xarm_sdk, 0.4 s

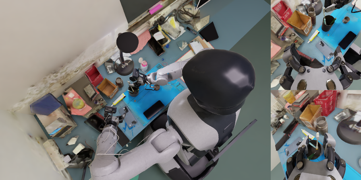R 437 109 146, 55 72 -42, 68 -68 -27, 47. L 317 320 207, 55 -56 -62, -71 -70 0, 120. Camera 113 308 1296, 21 -16 -96, -62 -78 -1
right.set_servo_cartesian([437.0, 108.8, 146.0, -146.9, -60.2, 15.4])
right.set_gripper_position(335)
left.set_servo_cartesian([317.4, 320.0, 207.1, -179.9, -51.8, -45.4])
left.set_gripper_position(846)

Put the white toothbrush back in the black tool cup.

right.set_servo_cartesian([422.7, 91.9, 190.0, -154.3, -61.1, 23.7])
right.set_gripper_position(494)
left.set_servo_cartesian([317.5, 320.2, 207.2, -179.8, -51.7, -45.5])
left.set_gripper_position(850)
